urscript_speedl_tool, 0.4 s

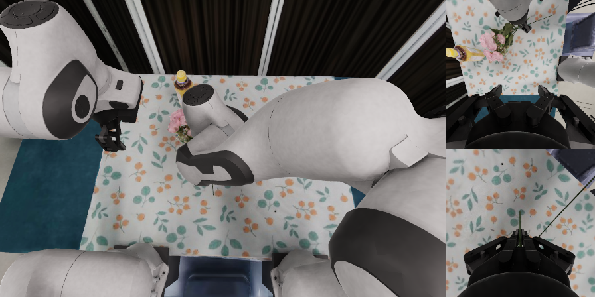R -19 762 247, 11 98 -15, -78 -1 -63, 7. L -243 552 264, 0 100 -2, -6 -2 -100, 85. Camera 860, 0 93 36, 100 0 0

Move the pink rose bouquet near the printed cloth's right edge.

speedl(in_tool([0.008, -0.005, -0.001, 0.01, 0.00, 0.00]), a=5) # right
rq_move(255) # right
speedl(in_tool([0.000, 0.000, 0.000, 0.00, 0.00, 0.00]), a=5) # left
rq_move(0) # left
